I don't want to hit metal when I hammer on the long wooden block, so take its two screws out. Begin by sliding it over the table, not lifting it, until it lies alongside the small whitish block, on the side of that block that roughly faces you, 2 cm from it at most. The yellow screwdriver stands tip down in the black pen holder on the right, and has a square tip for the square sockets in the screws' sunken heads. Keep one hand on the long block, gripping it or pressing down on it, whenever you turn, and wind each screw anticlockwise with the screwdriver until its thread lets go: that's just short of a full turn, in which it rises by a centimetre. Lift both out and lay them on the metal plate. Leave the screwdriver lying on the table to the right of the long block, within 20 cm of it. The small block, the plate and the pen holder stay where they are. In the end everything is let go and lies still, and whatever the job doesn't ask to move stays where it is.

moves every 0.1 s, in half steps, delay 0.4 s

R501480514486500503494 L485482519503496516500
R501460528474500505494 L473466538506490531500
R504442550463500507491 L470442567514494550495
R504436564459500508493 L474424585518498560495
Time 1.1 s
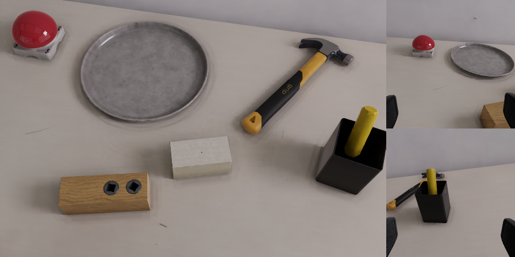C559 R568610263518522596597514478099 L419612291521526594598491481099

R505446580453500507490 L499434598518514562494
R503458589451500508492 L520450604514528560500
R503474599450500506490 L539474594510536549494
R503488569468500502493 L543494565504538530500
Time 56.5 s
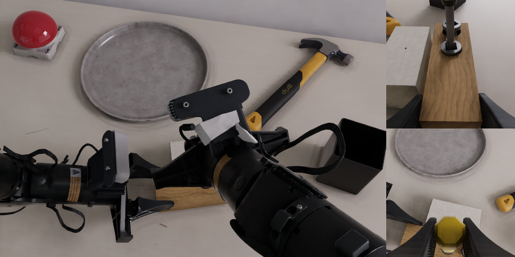C559 R504615314472571565592500539024 L490649309586549515517499401048

R490502492500432500490
R488502490500412500490
R486500491500398502490
R485498487502392502490
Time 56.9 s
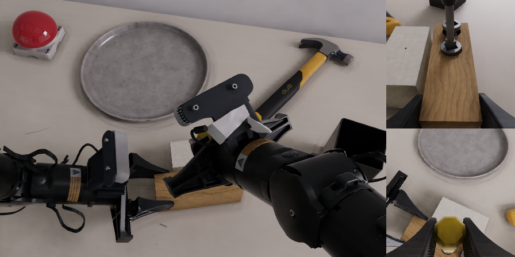C559 R503615314459571558582500557024 L490649309586549515517499401048

R487500486500410502490
R491500485500426502490
R492494491502458502490
R491486494502482500490
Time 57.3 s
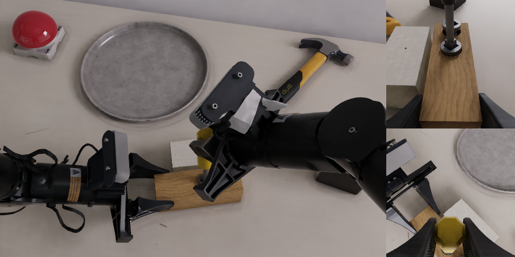C559 R502614314436571530545503589024 L490649309586549515517499401048

R491472498502500500490
R492460500502510502490
R492454500502514502490
R494448499503514504490
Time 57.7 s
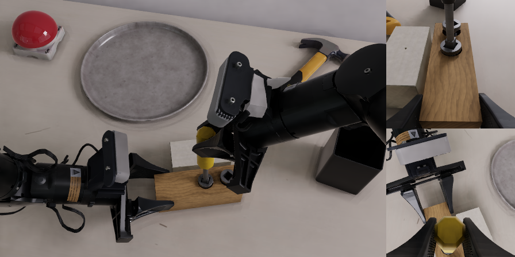C559 R502614313430570512520503598024 L490649309586549515517499401048

R496452501505532503490
R501464504505550503490
R504470511507578503490
R510470518509596502490
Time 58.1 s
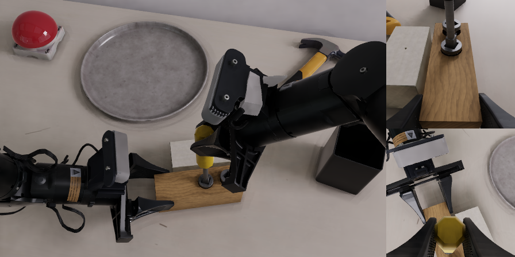C559 R501612313432572515525504597024 L490649309586549515517499401048

R514470520509598502490
R510464520509576506490
R511466516509562504490
R507462517511554506490
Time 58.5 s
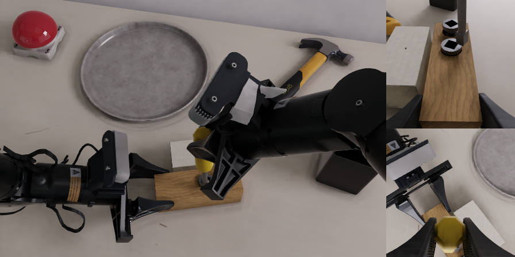C559 R502612312447574540563503577024 L490649309586549515517499401048

R509466513509558504490
R507462515513556506490
R509462515511568506490
R509462513511556506490
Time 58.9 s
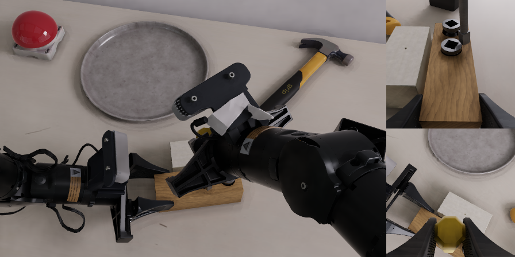C559 R504612313468576557587500549024 L490649309586549515517499401048

R511466514511572504490
R515472513509588502490
R516474511507588503490
R518474507507576503490
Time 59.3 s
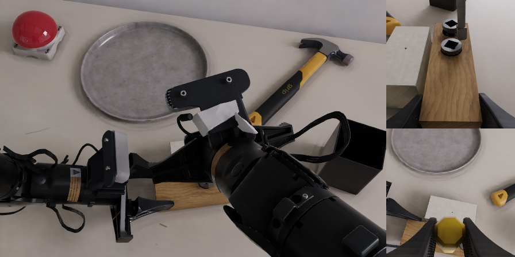C559 R504611313487573566598498521024 L490649309586549515517499401048

R513482502506544501490
R508492500506520501490
R502496500506504501490
R500498500
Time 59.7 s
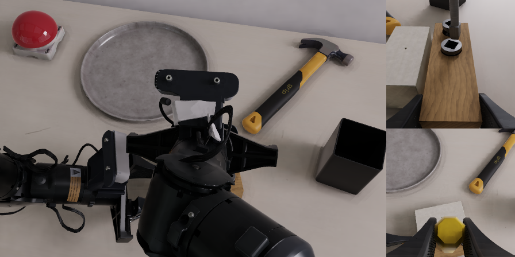C559 R505610315519572567597498475024 L490649309586549515517499401048

R498494500
R498488502
R497484505
R497484505
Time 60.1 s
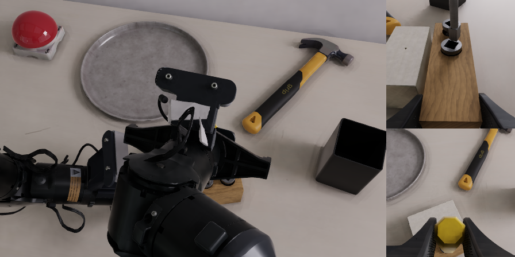C559 R507612314523571566595496470024 L490649309586549515517499401048

R497484505
R497484505
R497484505
R496486503
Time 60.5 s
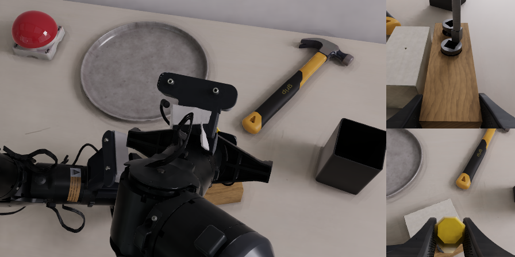C559 R507612314524571567595496470024 L490649309586549515517499401048

R496488503
R496488503
R498490502
R500494500
hold
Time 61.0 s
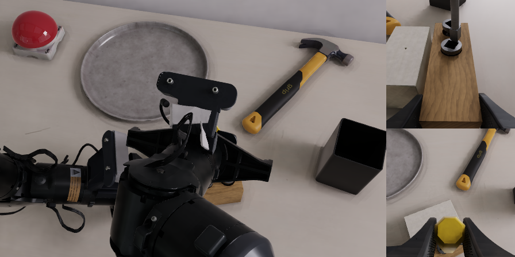C559 R506612314523570567595496470024 L490649309586549515517499401048

hold
hold
hold
R498504500
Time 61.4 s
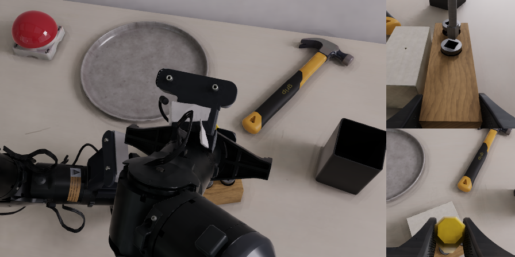C559 R506610314523570568596498470024 L490649309586549515517499401048

R496506501
R496508501
R498510500
R498512500
R500514500
R500514500
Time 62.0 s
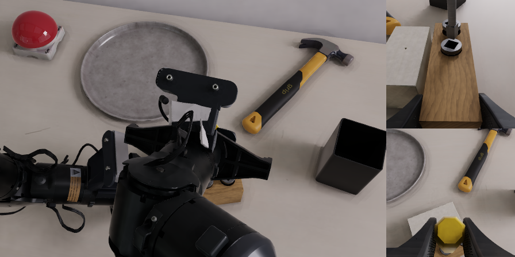C559 R506610314522570568595498470024 L490649309586549515517499401048

R502516500
R502518498
R502520498
R504524497
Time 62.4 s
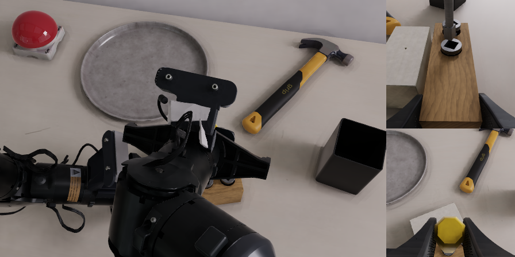C559 R505610315522569569596500470024 L490649309586549515517499401048

R504526497
R504530497
R502532498
R502528498495500497490
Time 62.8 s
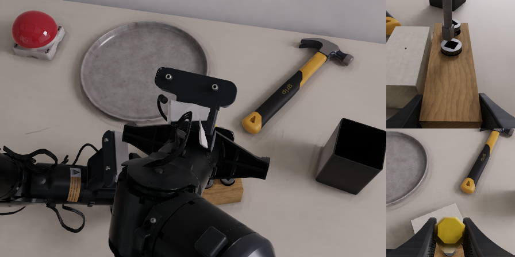C559 R505610315521569569596500470024 L490649309586549515517499401048

R502524498495500497490
R504520497495500495490
R504520497495500495490
R504520497495500495490
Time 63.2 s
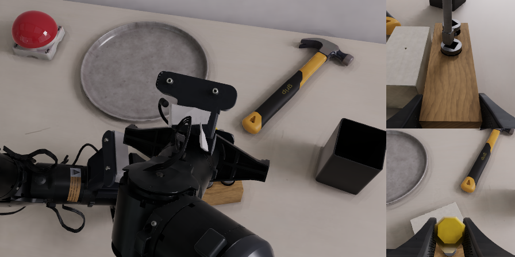C559 R505612315521569569596500470024 L490649309586549515517499401048

R504520497
R504516497
R502516498
R502514498
R502514498
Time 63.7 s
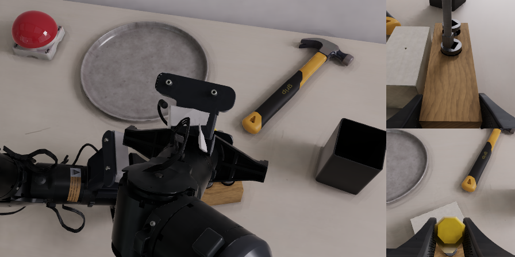C559 R505612315521569569596500471024 L490649309586549515517499401048

R502512498
R502512498
R502512498
R502510498
R500488500
R498464502500500498490
R500468502
R504470499
R507466503505504503490
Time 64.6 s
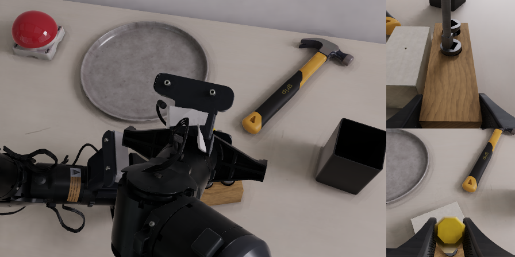C559 R505612315521569569596499472024 L490649309586549515517499401048

R509460504505502505490
R511456506505502505490
R513454506507504505490
R509462504507502505490
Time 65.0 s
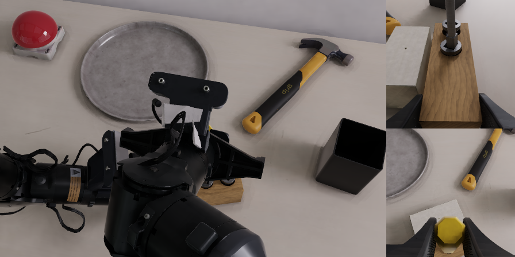C559 R504612315522571567596496473024 L490649309586549515517499401048

R507470503507502507490
R504474501507500507490
R502480500507498507490
R502478500507500507490
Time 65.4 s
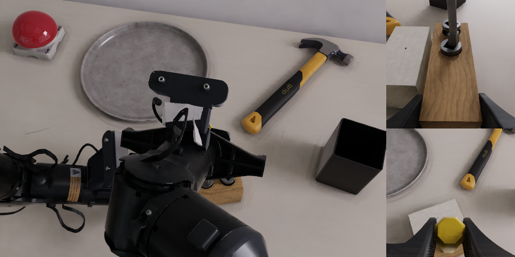C559 R505612315522571566596495474024 L490649309586549515517499401048

R502478502507500505490
R502478502507502505490
R502478502507502505490
R502478502507502505490
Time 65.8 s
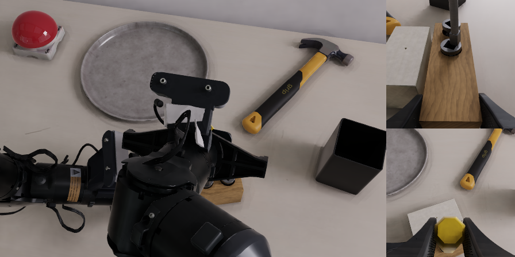C559 R505612314521571567597495474024 L490649309586549515517499401048

R502478502505500505490
R502480502505500505490
R501480504505500503490
R501484504
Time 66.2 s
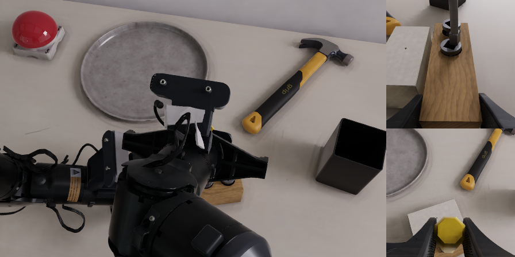C559 R505612314522571567596496474024 L490649309586549515517499401048

R501488504
R501490504
R500492502
R500496502
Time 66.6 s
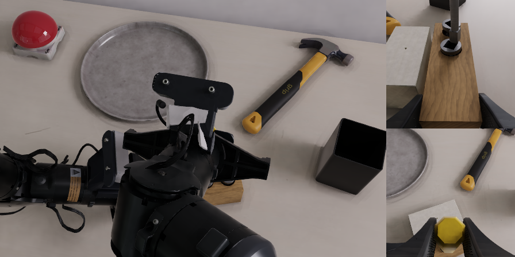C559 R505611314521570568597497474024 L490649309586549515517499401048

R500496502
hold
hold
hold
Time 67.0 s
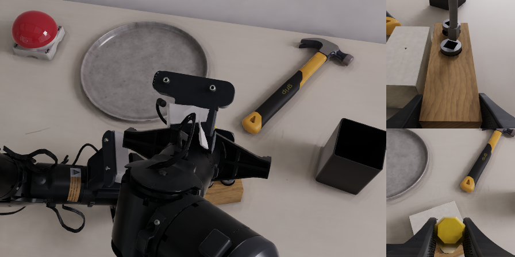C559 R505610314520570568597497474024 L490649309586549515517499401048

hold
R498504500
R498508500
R500510500
R500512500
R500514498
R500516498
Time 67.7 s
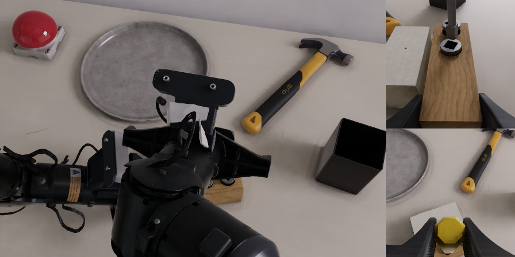C559 R505610314520570569596498474024 L490649309586549515517499401048

R502518498
R502520498
R501520496
R501522496
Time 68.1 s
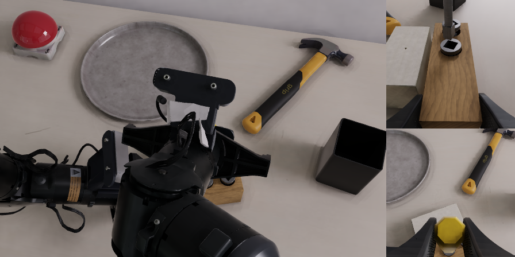C559 R505610315520569570596499473024 L490649309586549515517499401048

R502524498
R502526498
R501528496
R501532496
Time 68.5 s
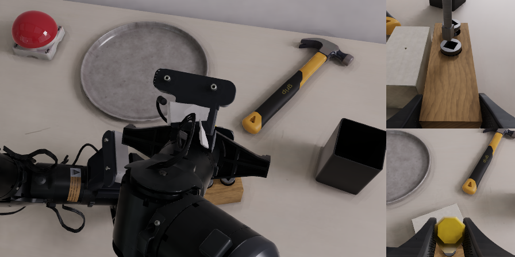C559 R505610315520569570596499473024 L490649309586549515517499401048

R502530498
R502526498
R501524496
R501522496
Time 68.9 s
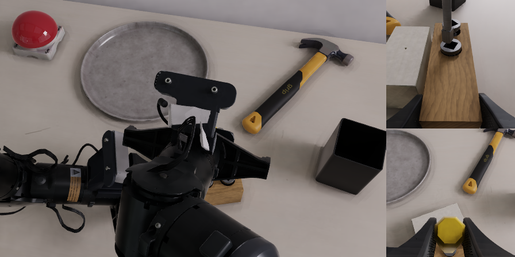C559 R505611315519569570596500473024 L490649309586549515517499401048

R501522496
R502518498
R500510498
R500506498
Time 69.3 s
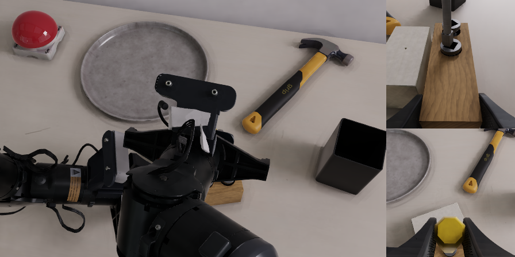C559 R505613315520569570596499473024 L490649309586549515517499401048

hold
hold
R496502501500486500490
R492502502500470500490
